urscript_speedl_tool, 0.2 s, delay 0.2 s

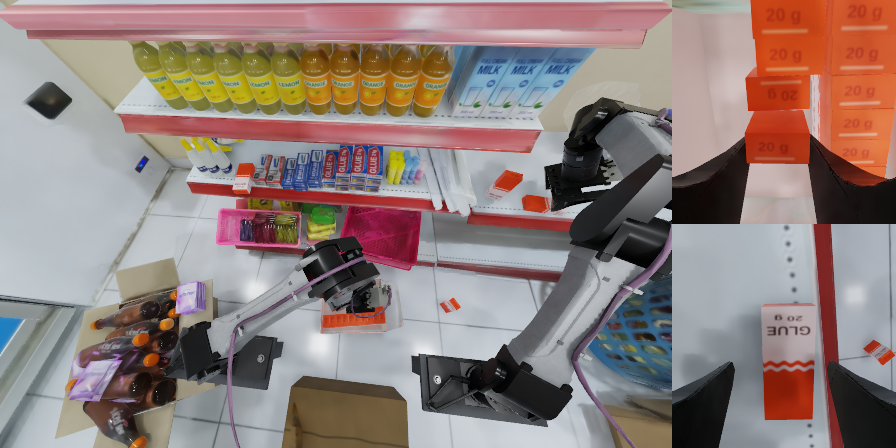R 575 523 340, 56 82 -13, -22 0 -97, 71. L 47 871 118, 48 88 0, 1 -1 -100, 41. Camera 976, -4 89 46, 100 4 0

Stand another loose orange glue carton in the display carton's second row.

speedl(in_tool([-0.016, -0.001, 0.025, 0.01, 0.02, -0.02]), a=5) # right
rq_move(45) # right
speedl(in_tool([0.006, 0.005, 0.012, 0.00, 0.00, 0.00]), a=5) # left
rq_move(154) # left
